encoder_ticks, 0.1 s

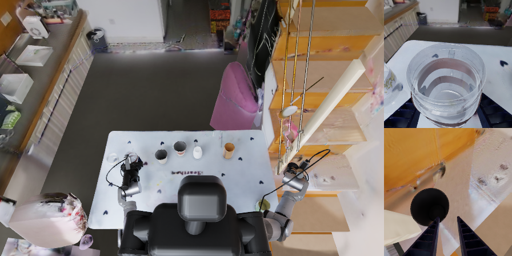R joints -17 -34 -30 -64 -19 47 -80, 404 -660 72, 53 -46 -71, -65 -76 1, 31. L joints -5 16 14 -85 23 18 98, 502 415 93, 91 17 -37, 18 -98 0, 74. Camera -125 -9 1427, 54 2 -84, 0 -100 -2
1851,1656,1703,1318,1828,2587,1134,31,1993,2232,2212,1085,2315,2253,3159,74

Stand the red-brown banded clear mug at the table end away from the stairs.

1789,1632,1716,1461,1809,2513,1097,32,1982,2247,2194,1129,2334,2231,3161,33
